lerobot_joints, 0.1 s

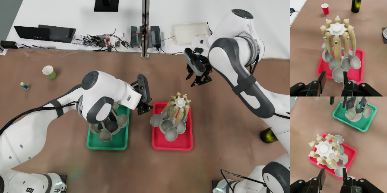R joints 63 2 -39 -85 17 84 -94, 461 -220 511, -14 24 -96, 87 50 0, 37. L joints -12 -6 -42 -113 -27 139 43, 368 -37 447, 13 -58 -81, -98 -18 -2, 37. Camera 25 -16 1267, 42 0 -91, 4 -100 2
{"right_j1.pos": 62.5, "right_j2.pos": 2.0, "right_j3.pos": -38.8, "right_j4.pos": -84.6, "right_j5.pos": 17.5, "right_j6.pos": 83.9, "right_j7.pos": -93.9, "right_grip.pos": 42, "left_j1.pos": -12.1, "left_j2.pos": -6.4, "left_j3.pos": -41.7, "left_j4.pos": -113.1, "left_j5.pos": -27.5, "left_j6.pos": 139.0, "left_j7.pos": 42.8, "left_grip.pos": 42}

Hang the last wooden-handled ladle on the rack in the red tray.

{"right_j1.pos": 62.8, "right_j2.pos": 1.0, "right_j3.pos": -38.5, "right_j4.pos": -85.5, "right_j5.pos": 17.0, "right_j6.pos": 84.3, "right_j7.pos": -93.1, "right_grip.pos": 42, "left_j1.pos": -12.1, "left_j2.pos": -6.4, "left_j3.pos": -41.7, "left_j4.pos": -113.1, "left_j5.pos": -27.5, "left_j6.pos": 139.0, "left_j7.pos": 42.8, "left_grip.pos": 42}
